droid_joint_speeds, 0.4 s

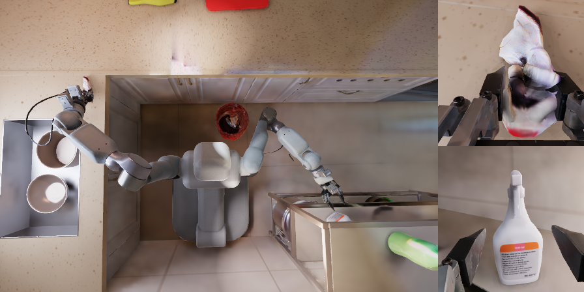R joints 5 67 121 121 -75 -20 7, -237 -703 703, -87 -49 -4, -49 87 1, 68. L joints 58 76 25 -89 -137 24 47, 403 615 812, 69 13 -71, 18 -98 0, 34. Camera 20 8 1942, 8 -4 -100, -3 -100 4

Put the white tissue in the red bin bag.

[0.00, 0.00, 0.00, 0.00, 0.00, 0.00, 0.00, 0.32, -0.06, 0.08, 0.02, 0.17, 0.10, 0.19, 0.22, 0.73]
